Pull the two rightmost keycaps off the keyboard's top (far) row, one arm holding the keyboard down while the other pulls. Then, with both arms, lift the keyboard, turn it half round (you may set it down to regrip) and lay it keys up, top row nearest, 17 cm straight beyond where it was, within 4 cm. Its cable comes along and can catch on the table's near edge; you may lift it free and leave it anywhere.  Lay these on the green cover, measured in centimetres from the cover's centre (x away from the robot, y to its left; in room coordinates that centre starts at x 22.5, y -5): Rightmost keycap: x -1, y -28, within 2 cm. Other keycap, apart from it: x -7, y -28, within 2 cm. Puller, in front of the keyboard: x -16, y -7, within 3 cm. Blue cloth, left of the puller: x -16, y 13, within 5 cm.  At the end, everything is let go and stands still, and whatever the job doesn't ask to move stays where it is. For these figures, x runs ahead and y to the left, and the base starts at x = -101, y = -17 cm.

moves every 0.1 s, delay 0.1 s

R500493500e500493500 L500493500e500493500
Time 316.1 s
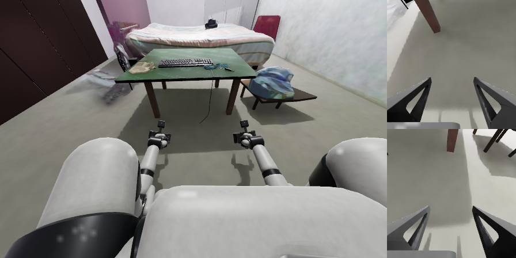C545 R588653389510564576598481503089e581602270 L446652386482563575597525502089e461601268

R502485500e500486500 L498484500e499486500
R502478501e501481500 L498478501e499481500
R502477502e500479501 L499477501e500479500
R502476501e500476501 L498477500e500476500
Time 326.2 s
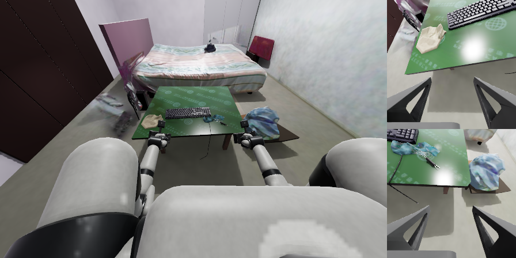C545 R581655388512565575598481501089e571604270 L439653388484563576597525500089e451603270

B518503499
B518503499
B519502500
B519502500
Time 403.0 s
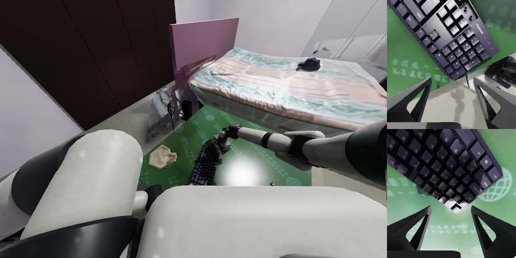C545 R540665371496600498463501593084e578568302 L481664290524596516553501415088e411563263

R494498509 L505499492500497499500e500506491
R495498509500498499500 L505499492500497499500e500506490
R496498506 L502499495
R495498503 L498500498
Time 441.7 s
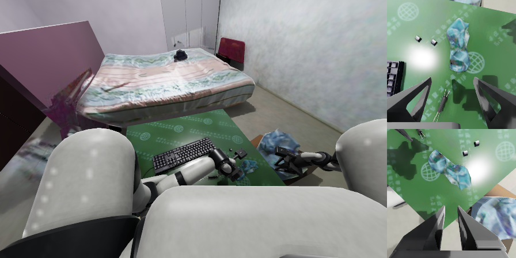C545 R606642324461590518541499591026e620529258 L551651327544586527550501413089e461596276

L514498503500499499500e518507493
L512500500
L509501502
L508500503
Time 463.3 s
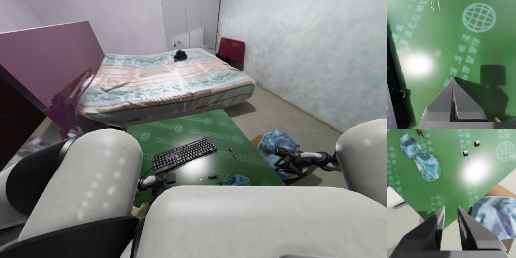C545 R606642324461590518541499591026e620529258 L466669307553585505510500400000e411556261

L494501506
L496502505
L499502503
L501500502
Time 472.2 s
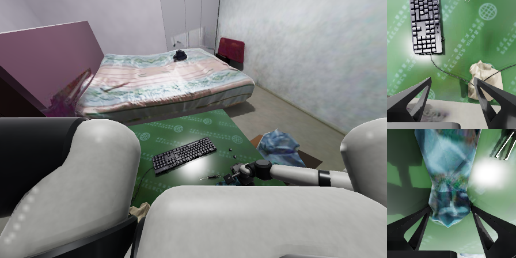C545 R563671318501600499465501594087e610563269 L426635309541590516535500406089e409516254

R499499499500500500495
R500499499500500500495
R500499500500500500495
R500499500500500500495
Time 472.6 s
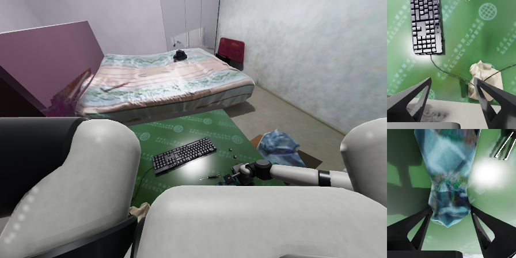C545 R563671318501600499465501594081e610563269 L426635309541590516535500406089e409516254

R500499500500500500495
R500499500500500500495
R500499500500500500495
R499499500500500500495
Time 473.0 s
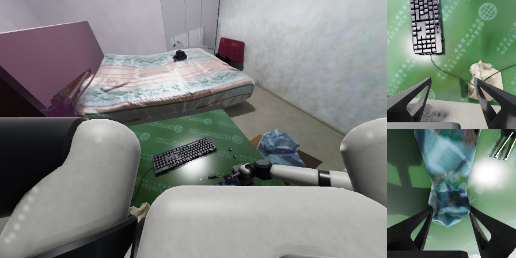C545 R563671318501600499465501594074e610563269 L426635309541590516535500406089e409516254

R499499500500500500495
R500499500500500500495
R500499500500500500495
R500500500500500500495
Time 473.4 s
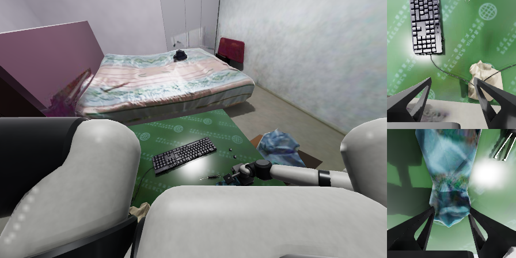C545 R563671318501600499465501594067e610563269 L426635309541590516535500406089e409516254

R500500500500500500495
R500500500500500500495
R501499500500500500495
R501499500500500500507
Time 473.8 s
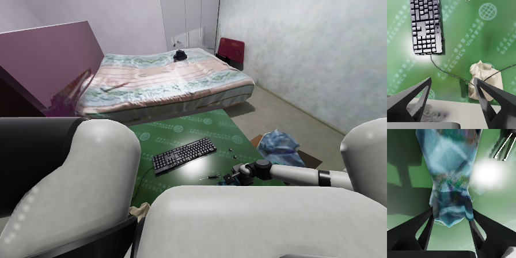C545 R563671318501600499465501594065e610563269 L426635309541590516535500406089e409516254

hold
hold
hold
R489498492500502500500
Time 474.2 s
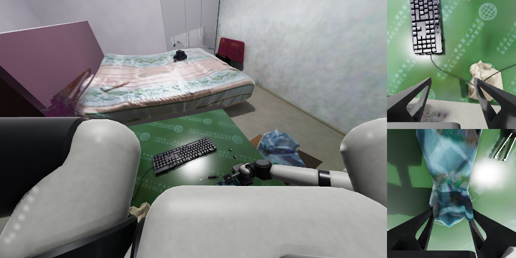C545 R563671318501600499465501594065e610563269 L426635309541590516535500406089e409516254

R478497484499504501500
R470499478499504501500
R469501477499504501500
R465500481500503501500
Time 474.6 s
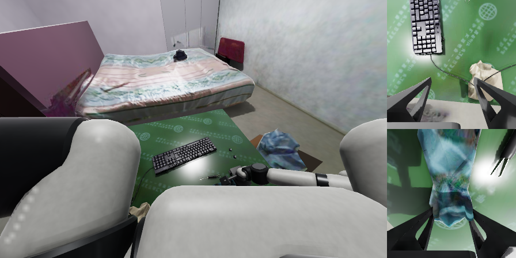C545 R557670313501600500470501595065e609565269 L426635309541590516535500406089e409516254

R465500485500503500500
R463500488
R462499489499502501500
R476499493
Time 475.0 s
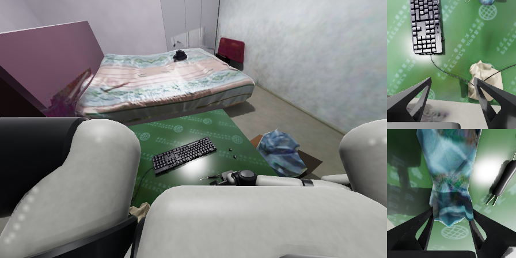C545 R544670307501600500474501597065e604571270 L426635309541590516535500406089e409516254

R480500494
R481500494500502500500
R478501492
R484500495
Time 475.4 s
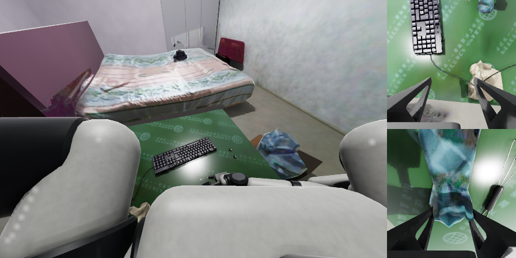C545 R536669305501600500476501597065e600575271 L426635309541590516535500406089e409516254

R490501496
R491501496500501499500
R488501495
R489501496
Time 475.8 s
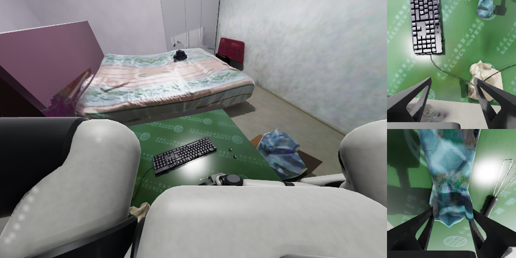C545 R530669304500600500477500597065e597578272 L426635309541590516535500406089e409516254

R492501496499501500500
R492501496
R492501495
R493501495
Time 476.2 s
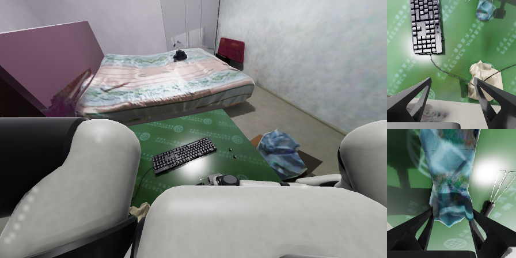C545 R527669303499600500478500597065e595580272 L426635309541590516535500406089e409516254

R496501496
R499501498
hold
hold
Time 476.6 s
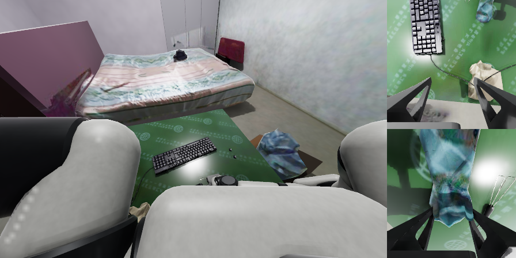C545 R526669303499600500478500597065e594581273 L426635309541590516535500406089e409516254

hold
hold
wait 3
R487499497500502499500
R475499494
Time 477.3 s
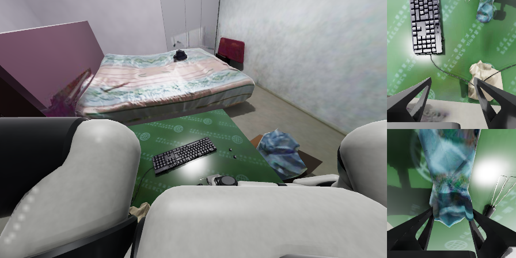C545 R526670302501600499479501598065e593581273 L426635309541590516535500406089e409516254

R464498494500502502500
R465498498501502502500
R468499500500503500500
R466498500500503501500
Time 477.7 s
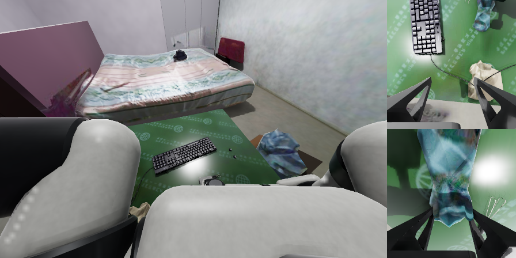C545 R514670300501600499482501598065e584587275 L426635309541590516535500406089e409516254

R465497504501503501500
R467498504500503501500
R468498508
R469498513500502501500
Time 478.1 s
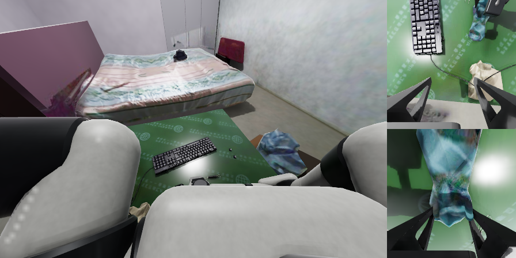C545 R503670301501600499486501599065e573590278 L426635309541590516535500406089e409516254

R473498516
R478498516500503501500
R483498515
R490499508
